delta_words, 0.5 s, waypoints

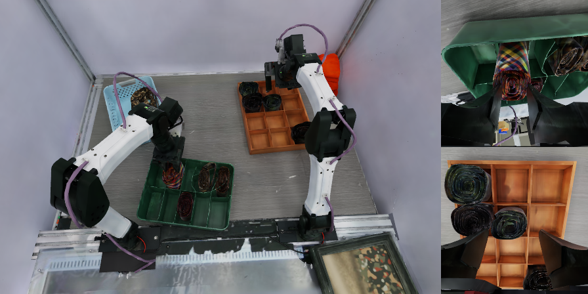R 241 737 657, -7 83 55, 99 0 12, 85. L -160 750 307, 13 99 -4, 98 -13 -13, 38. Camera 873, 1 89 46, 100 -1 0

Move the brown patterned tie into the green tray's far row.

R tipaway 0 open 1 L right 6 down 29 away 1 tipaway 1 ccw 1 tipleft 8 close 12
